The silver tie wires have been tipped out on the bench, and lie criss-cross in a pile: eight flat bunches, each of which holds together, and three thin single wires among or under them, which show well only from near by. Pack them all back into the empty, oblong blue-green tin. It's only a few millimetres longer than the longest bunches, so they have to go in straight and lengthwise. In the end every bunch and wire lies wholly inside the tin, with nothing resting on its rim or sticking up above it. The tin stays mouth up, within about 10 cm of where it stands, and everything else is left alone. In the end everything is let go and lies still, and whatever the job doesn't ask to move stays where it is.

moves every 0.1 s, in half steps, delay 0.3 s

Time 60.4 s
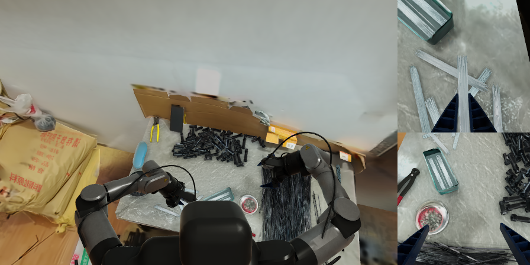C561 R572787355441581500501500600098e610710292 L483816331539591484463500407012e411723306

L516494501
L510496498500498500490
L506498499
L504498499
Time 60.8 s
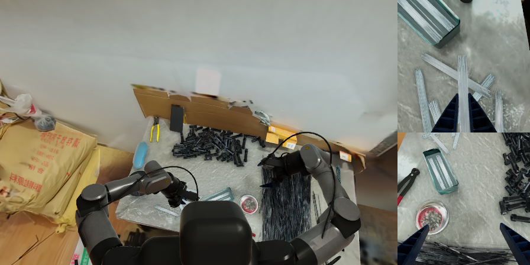C561 R572787355441581500501500600098e610710292 L485815331539591486466500406012e411723306

hold
hold
hold
hold
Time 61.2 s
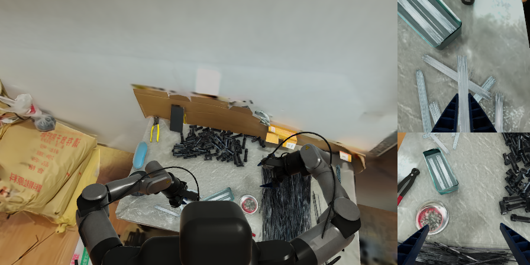C561 R572787355441581500501500600098e610710292 L486815331539591486467500406012e412724306

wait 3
L523500503500490498490
L545498505499478496490
L562496509499474494490
L566498510499470494490
L571498511501468494490
L572498509501468494490
L545498503501482496490
